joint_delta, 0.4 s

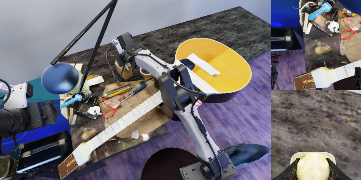R joints 16 144 129 -26 -5 -4, 642 -33 121, 71 28 -65, 37 -93 0, 32. L joints 12 77 98 -83 7 10, 279 271 313, 47 -2 -88, 0 -100 2, 94. Camera 7 0 717, 55 -7 -83, -28 -96 -10

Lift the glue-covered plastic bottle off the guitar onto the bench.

R498505498511510503468
